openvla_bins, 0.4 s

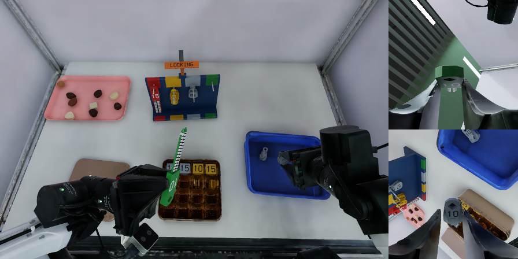R 229 74 556, 5 -14 99, 22 97 12, 22. L -42 88 362, 91 1 -42, 41 -19 89, 26. Camera 737, 0 -49 -87

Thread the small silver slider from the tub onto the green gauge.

92 108 87 167 112 91 0 128 128 128 128 128 128 0
